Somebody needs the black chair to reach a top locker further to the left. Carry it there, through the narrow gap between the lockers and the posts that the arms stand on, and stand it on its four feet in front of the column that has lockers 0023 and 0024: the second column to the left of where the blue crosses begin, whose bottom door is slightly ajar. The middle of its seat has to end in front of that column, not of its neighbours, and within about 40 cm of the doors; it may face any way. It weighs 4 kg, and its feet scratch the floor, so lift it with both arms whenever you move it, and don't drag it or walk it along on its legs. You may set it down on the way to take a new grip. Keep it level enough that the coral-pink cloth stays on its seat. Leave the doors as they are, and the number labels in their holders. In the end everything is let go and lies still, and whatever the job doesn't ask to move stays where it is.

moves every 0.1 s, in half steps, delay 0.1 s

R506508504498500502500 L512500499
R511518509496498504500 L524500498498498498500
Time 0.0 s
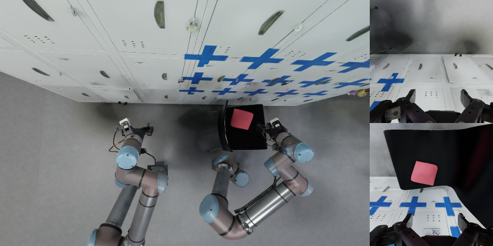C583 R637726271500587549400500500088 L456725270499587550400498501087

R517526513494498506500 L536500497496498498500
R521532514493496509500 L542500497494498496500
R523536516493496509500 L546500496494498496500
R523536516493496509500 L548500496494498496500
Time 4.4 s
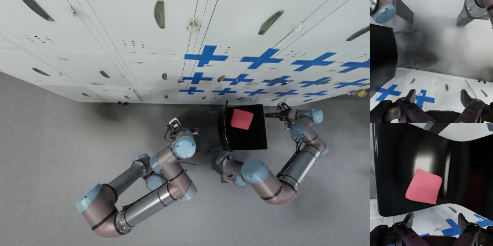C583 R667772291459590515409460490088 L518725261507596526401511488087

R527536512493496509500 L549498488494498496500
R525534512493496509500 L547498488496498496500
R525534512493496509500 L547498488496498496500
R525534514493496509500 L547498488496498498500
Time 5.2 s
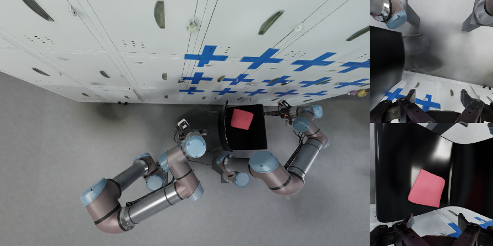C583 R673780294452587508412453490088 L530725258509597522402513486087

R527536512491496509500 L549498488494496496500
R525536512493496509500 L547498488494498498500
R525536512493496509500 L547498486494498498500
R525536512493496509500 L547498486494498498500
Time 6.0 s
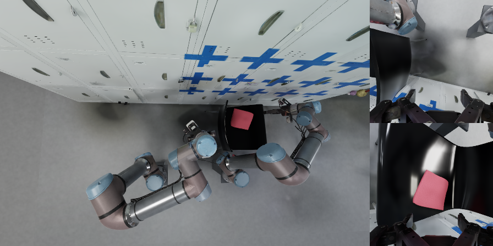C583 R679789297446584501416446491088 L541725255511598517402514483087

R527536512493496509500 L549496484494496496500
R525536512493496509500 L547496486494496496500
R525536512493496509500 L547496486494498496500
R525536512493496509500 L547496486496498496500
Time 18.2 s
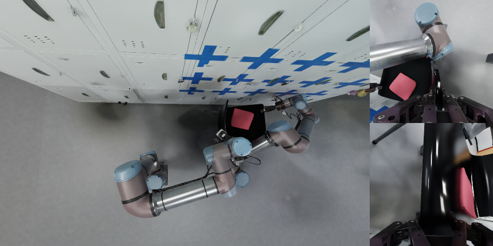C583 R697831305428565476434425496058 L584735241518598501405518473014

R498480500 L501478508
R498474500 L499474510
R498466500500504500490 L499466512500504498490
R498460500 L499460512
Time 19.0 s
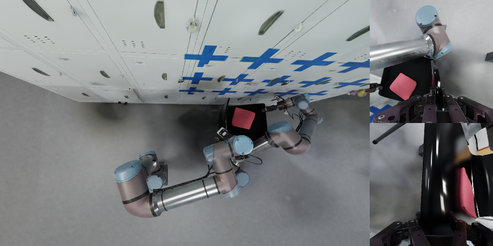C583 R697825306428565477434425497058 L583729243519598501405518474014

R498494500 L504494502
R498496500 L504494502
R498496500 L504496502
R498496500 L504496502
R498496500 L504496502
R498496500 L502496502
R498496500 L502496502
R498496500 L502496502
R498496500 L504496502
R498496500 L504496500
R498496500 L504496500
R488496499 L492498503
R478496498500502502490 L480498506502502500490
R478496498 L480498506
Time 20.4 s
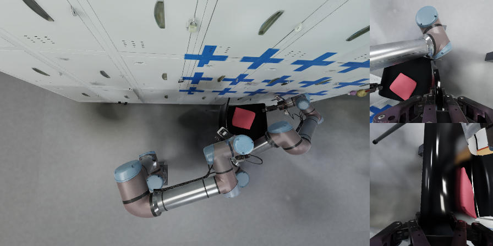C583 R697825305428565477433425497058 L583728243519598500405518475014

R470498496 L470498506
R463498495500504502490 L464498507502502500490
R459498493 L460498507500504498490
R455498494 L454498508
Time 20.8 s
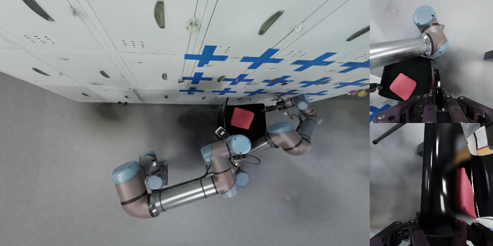C583 R694825305427565478434425498058 L579728243519598501405518475014

R453498494 L454498506
R451498494498504500490 L452498506
R451498494 L452498504500504500490
R451498494 L452498504
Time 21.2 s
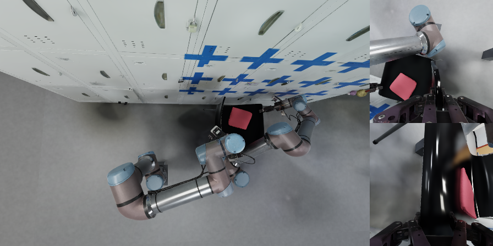C583 R689825304427565479434425499058 L573728244519598500405518476013

R449498494 L452498504
R449498494 L452498502
R449498494 L452498502
R447498494500502500490 L452498500
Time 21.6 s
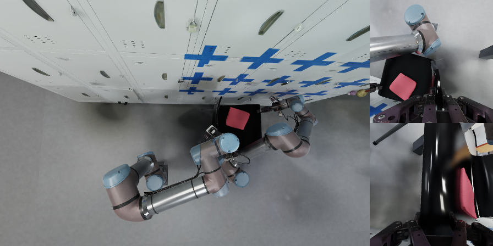C583 R684825303427565479434425500058 L567728244519598500404518477014

R447498494 L452498500502502498490
R447498494 L452498500
R447498494 L452498500
R447498494500502502490 L452498500
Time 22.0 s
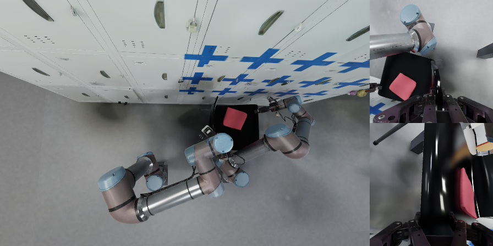C583 R678825303427565480433426500058 L561728244519598500404518478014

R447498494 L452498500
R447498494 L452498500
R447498494 L452498498
R445498494 L452498498
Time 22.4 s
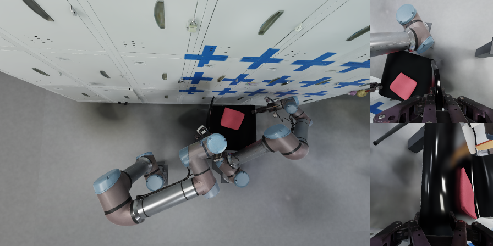C583 R672825302427565481433425500058 L555728244519598500404519478013

R445498494 L452498498
R445498494 L452498498
R445500494 L452498498
R445500494 L454498498500502500490
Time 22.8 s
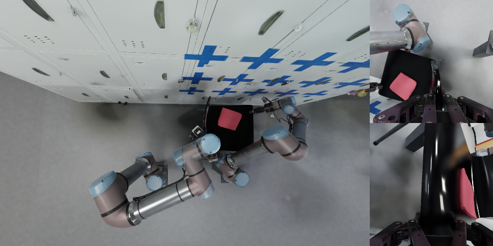C583 R666825301427565481434425500058 L549728244519598500404519478013

R445500494 L454498498
R446500496 L454498496
R446498496 L452498496
R446498496 L452498496
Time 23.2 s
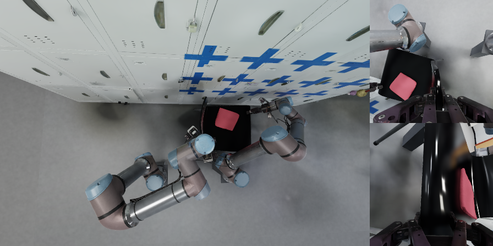C583 R660825301427565481434425500058 L543728243519598500404518479013

R446498496 L452498496
R446498496 L452500496
R446500496 L452500496
R446500496 L452500496
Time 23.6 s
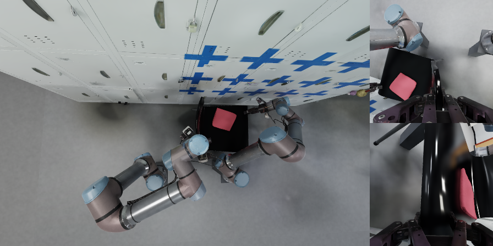C583 R655825300427565481434425500058 L537728243519598500404518479013

R444500496 L452500498
R444500496 L452498498
R444498496 L452498498
R446498496 L454498498
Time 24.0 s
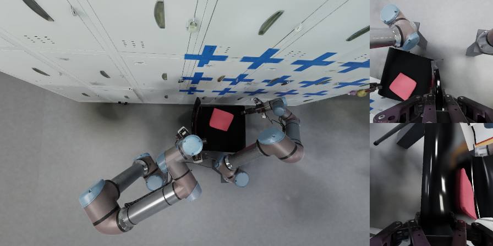C583 R648825300427565481434425500058 L531728243519598500404518479013

R446498496 L454498498
R446498496 L454498496
R444500496 L454500496
R444500498 L452500498
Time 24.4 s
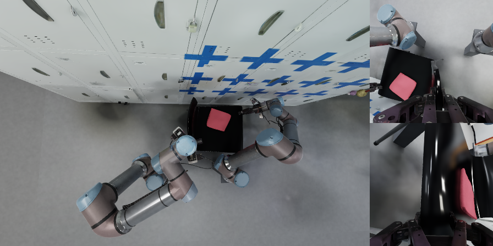C583 R643825299427565481434425500058 L525728242519598500404518479013

R444500498 L452500498
R444500498 L452500498
R444500498 L452498498
R446500496 L454498498
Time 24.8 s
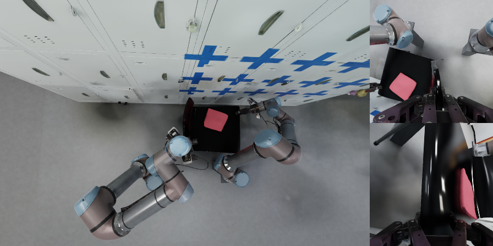C583 R637825299427565481433425500058 L519728242519598500404518479013

R446498496 L454498498
R446498496 L454498498
R446498498 L454498498
R444500498 L452500498
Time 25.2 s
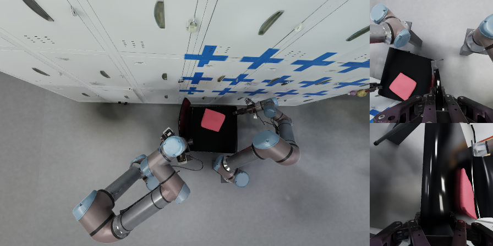C583 R631825299427565481433425500058 L513728242519598500404518479013

R444500498 L452500498
R444500498 L452500498
R444500498 L452500498
R444500498 L452498498
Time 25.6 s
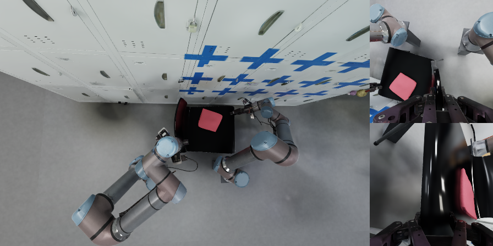C583 R625825299427565481433425500058 L507728241519598500404518479013

R444500498 L454498498
R446498498 L454498498
R446498498 L454498498
R446498498 L454500498
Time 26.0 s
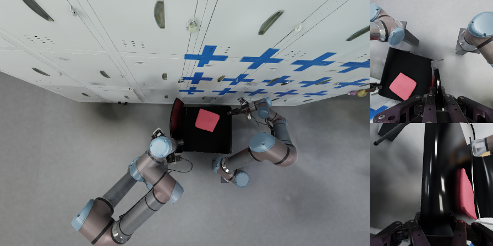C583 R619825298427565480433425500058 L501728241519598500404518479013

R446500498 L452500498
R444500498 L452500498
R444500498 L452500498
R444500498 L452498498
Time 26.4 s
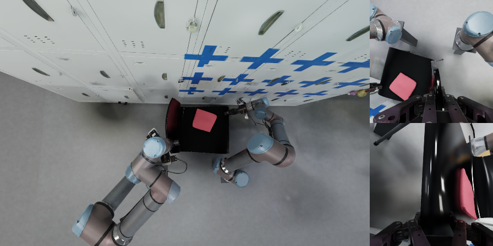C583 R613825298427565480433425500058 L495728241519598500404518479013

R444500498 L454498498
R444498498 L454498498
R446498498 L454498498
R444498498 L454498498
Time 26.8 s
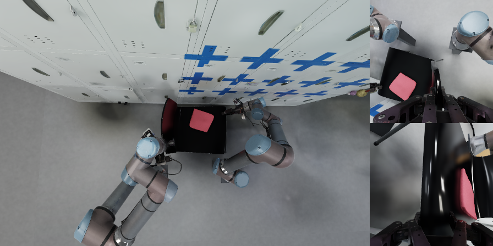C583 R607825298427565480433425500058 L489728241518598500404518479014

R456498497 L466498499
R456500499 L466498499
R456500499 L464498499
R452500498 L462498499
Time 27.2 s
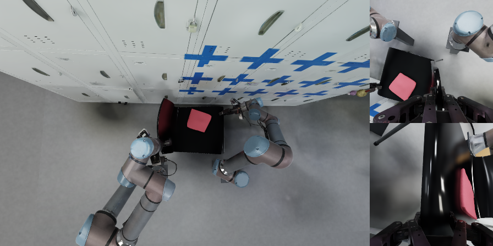C583 R602825298427565480433425500058 L484728240518598500404518479014

R448498498 L458496499
R446498498 L456496497
R444498498 L454496500
R444498498 L454498500
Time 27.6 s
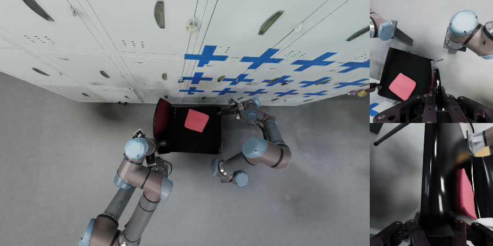C583 R596825297427565480433425500058 L479728240518598500404518479014

R444500500 L454498500
R456500499 L466498501
R456500499 L466498501
R456498499 L466498499
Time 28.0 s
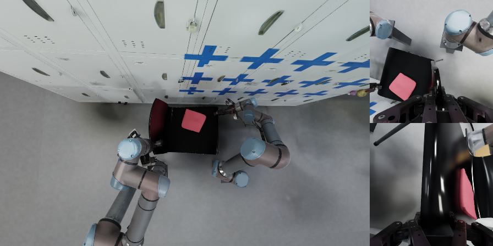C583 R591825297427565480433425500058 L473728240518598500404518479014

R452498500 L462498499
R448498500 L458496499
R446498500 L456496499
R446498500 L456498499
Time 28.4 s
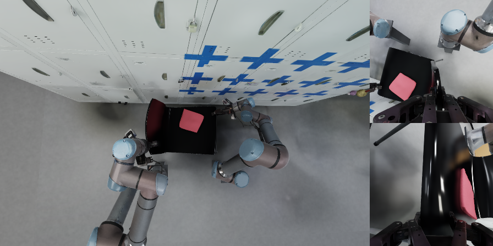C583 R586825297427565480433425500058 L468728240518598500404518479014

R446498500 L456498499
R446498500 L456498499
R446498500 L454498500
R444498500 L454498500
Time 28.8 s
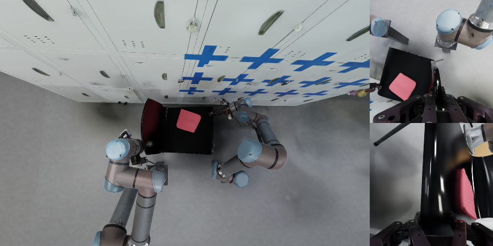C583 R580825297427565480433425500058 L462728240518598500404518479014

R444498500 L454498500
R444498500 L454498500
R444498500 L454498500
R444498498 L454498500
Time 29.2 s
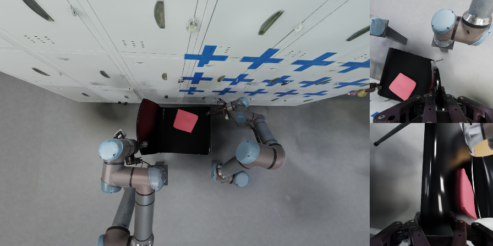C583 R574825297427565480433426500058 L456728239518598500404518479014

R444500498 L454498500
R444500498 L454498500
R444500500 L454498500
R444500500 L454498500
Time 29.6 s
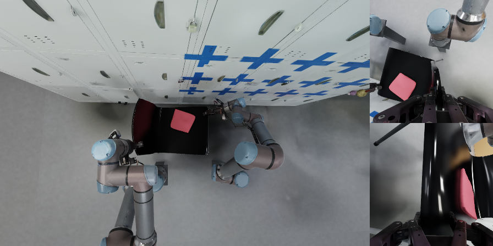C583 R568825297427566480433426500058 L450728239519598500404518479014

R444500500 L454498500
R444500498 L454498500
R444500498 L454498500
R444500498 L454498500
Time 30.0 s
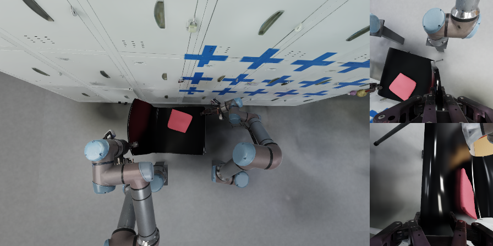C583 R562825297427566480433426500058 L445728239519598500404518479014

R444500498 L454498502
R444500498 L452498502
R454500500 L464498501
R454500500 L464498501
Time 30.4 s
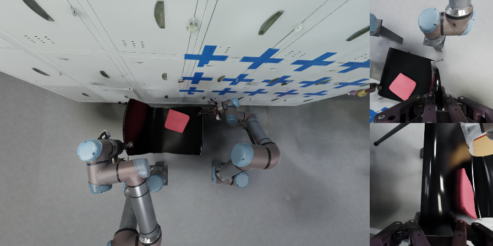C583 R556825297427566480433426500058 L439728239519598500404518479014

R454500500 L464498501
R450498500 L460498501
R448498500 L456498501
R444498500 L454498500
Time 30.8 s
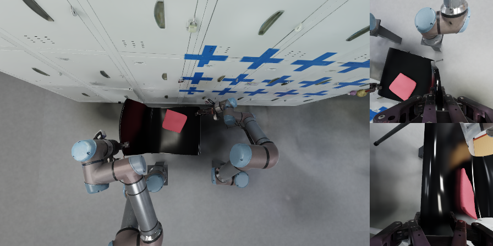C583 R551825296427566480433426500058 L434728239519598500404518479014

R444498500 L454498500
R442498501 L454498500
R442498501 L454498500
R442498501 L454498502
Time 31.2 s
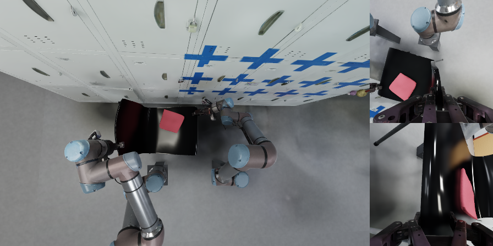C583 R545825296427566480433426500058 L428728239519598500404518479014

R442498501 L452498502
R442498503 L452498502
R442498503 L452498502
R442498503 L452498502
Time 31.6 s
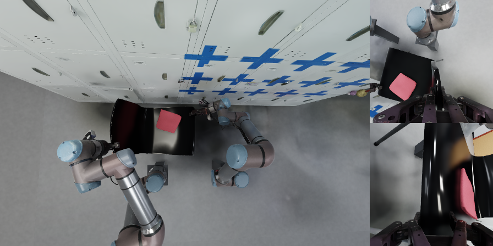C583 R539825296427566480433426500058 L422728239519598500404518479014

R444496502 L452498502
R444496500 L452498502
R444496500 L452498500
R454496502 L464498501
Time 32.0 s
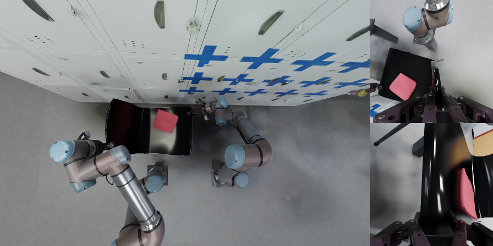C583 R533825296427566480433426500058 L416728239519598500404518479014

R454498502 L464498501
R454498502 L464498501
R450498502 L460498501
R446496502 L456498501
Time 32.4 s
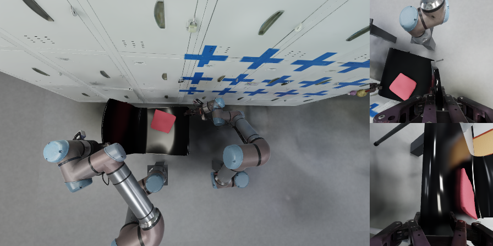C583 R529825296427566480433426500058 L412728238519598500404518479014

R444496502 L454498502
R444496502 L452498502
R444496502 L452498502
R444496502 L452498502
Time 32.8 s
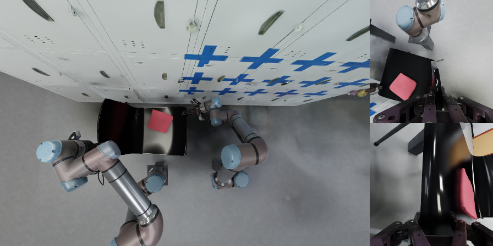C583 R523825296427566480433426500058 L406728238519598500404518479013

R442496503 L452498502
R442496503 L452498502
R442496503 L452498502
R442496503 L452498502
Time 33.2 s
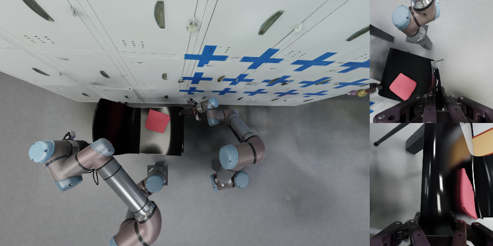C583 R517825296427566480433426500058 L400728238519598500404518479013

R442496501 L452498502
R442496501 L452498502
R442496501 L452498502
R442496501 L452498502
